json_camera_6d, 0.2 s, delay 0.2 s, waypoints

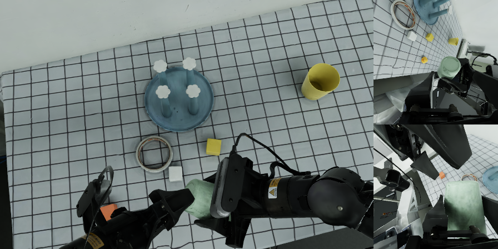R 36 134 544, -70 22 68, 22 -84 50, 66. L -25 136 497, 66 -21 72, 49 -61 -63, 89. Camera 778, -3 -28 -96
{"right": {"position": [0.036, 0.134, 0.544], "rotation": [-0.678, -0.501, -0.538, 0.224, -0.838, 0.498], "gripper": 0.066}, "left": {"position": [-0.025, 0.136, 0.497], "rotation": [-0.569, -0.765, 0.301, 0.485, -0.608, -0.628], "gripper": 0.089}}

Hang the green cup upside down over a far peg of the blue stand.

{"right": {"position": [0.034, 0.135, 0.539], "rotation": [-0.678, -0.507, -0.532, 0.226, -0.833, 0.505], "gripper": 0.061}, "left": {"position": [-0.026, 0.137, 0.496], "rotation": [-0.575, -0.759, 0.304, 0.479, -0.614, -0.627], "gripper": 0.089}}
